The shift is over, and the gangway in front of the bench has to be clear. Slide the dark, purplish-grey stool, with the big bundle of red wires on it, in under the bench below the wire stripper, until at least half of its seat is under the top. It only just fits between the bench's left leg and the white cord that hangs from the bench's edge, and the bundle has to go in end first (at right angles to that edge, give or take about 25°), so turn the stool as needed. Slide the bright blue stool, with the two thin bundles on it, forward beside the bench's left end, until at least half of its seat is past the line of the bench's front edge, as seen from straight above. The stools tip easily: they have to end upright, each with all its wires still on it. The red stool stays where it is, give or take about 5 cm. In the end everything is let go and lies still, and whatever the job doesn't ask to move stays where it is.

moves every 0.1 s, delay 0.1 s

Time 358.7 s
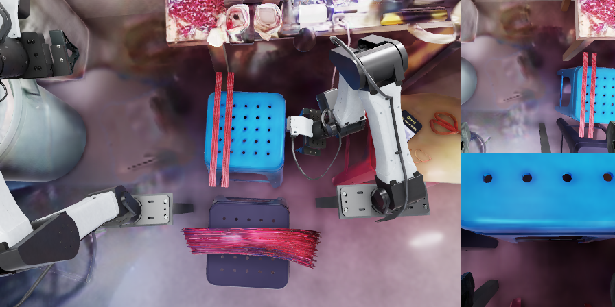C580 R534763307451587502505501600098 L407630317504588547600495503098

R495556506502503500500
R491548507502503500500
R487536508502504499500
R479514515504503501500
R473500521506502502500
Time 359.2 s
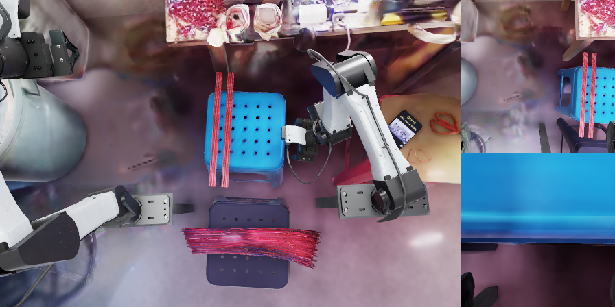C580 R532782305451587499504503600098 L407630317504588547600495503098

R478493519505501504500
R482492518505501505500
R482490521506502505500
R477488524506503506500
R470488525506503506500
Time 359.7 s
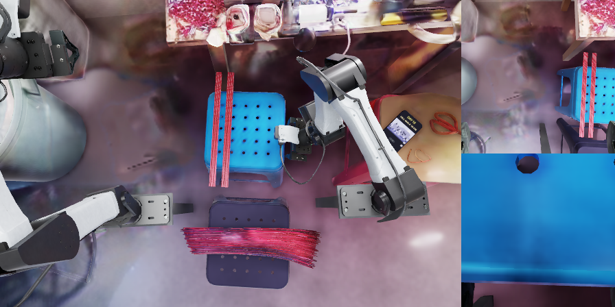C580 R527783306450587500503502600098 L407630317504588547600495503098

R462487527507503506500
R453486525507505507500
R445485526507506508500
R437483525508509509500
R432481524508512510500
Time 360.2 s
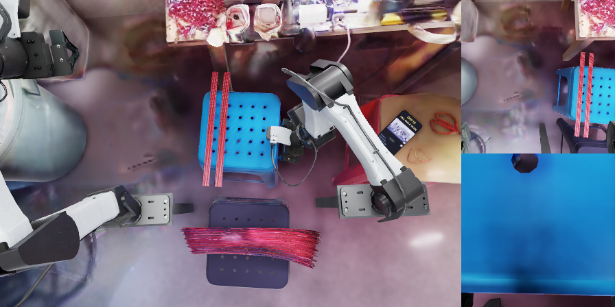C580 R520784304453588500508504600098 L407630317504588547600495503098

R430480522508514510500
R428480521507515510500
R427479523507516511500
R425478524508516511500
R426479524508517511500
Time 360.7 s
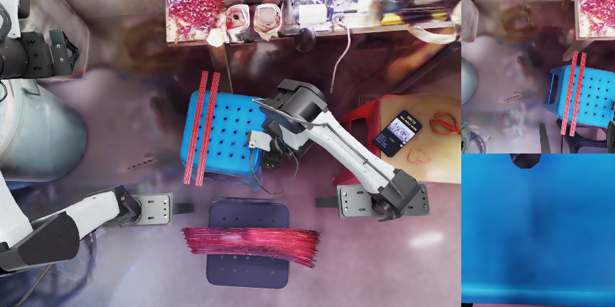C580 R504786300457590503517505598098 L407630317504588547600495503098

R427481524508517510500
R428481524508517510500
R428482525508517510500
R427481526508517510500
R428481526508517510500
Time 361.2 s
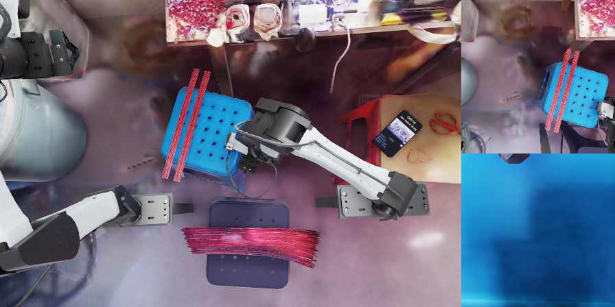C580 R487786298460591509528503596098 L407630317504588547600495503098

R429482527508517510500
R431482526508517510500
R433482527507517510500
R434481527507517510500
R437480527507515511500 L502505500500499500500
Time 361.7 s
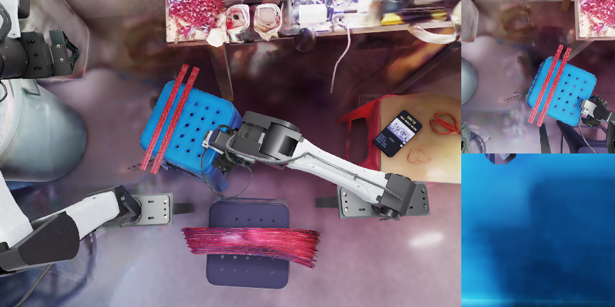C580 R468787299461591515540502592098 L407630317504588547600495503098

R439479528508514512500 L504509500500498500500
R445477528508512513500 L508522500500494500500
R450476528508510514500 L513529501501492500500
R454472528509508515500 L519544502502488500500
R455468528509506517500 L521553505503483500500
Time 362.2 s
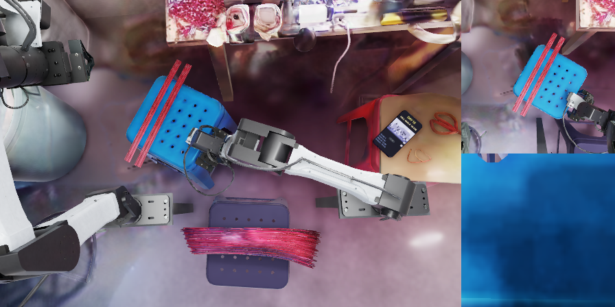C580 R456787301461590518547502588098 L411640316503590543600494505098

R471469521509505513500 L522559507504480500500
R484470514508505509500 L520558509506477500500
R496450508508505508500 L519557511508475500500
R504430503507504506500 L519556511508475500500
R502413489505505507500 L519556510508475500500
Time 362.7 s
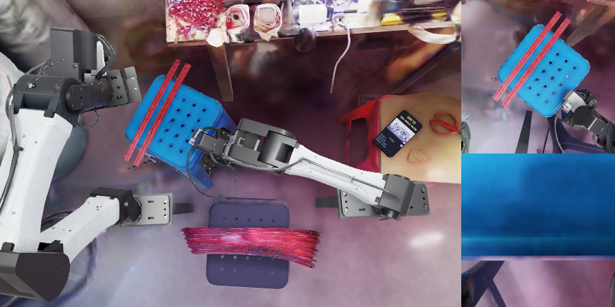C580 R462785299464591518548501588098 L423669313496593537597496522098

R496408478504506509500 L520558510508474500500
R496425450501509510500 L520562507507474500500
R503447426499512508500 L521563506507474499500
R510467412497516507500 L521562505507475499500
R515475408496519507500 L522562505508475499500
